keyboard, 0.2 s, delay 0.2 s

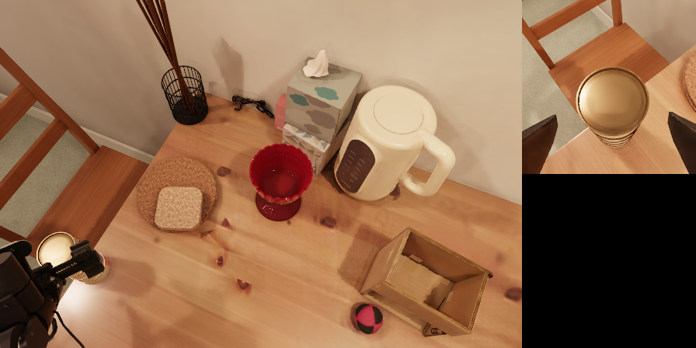R -356 599 135, -34 72 61, 88 0 48, 87. Camera 784, -1 89 45, 100 1 0

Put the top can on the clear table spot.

> a3 f7 w5 x8
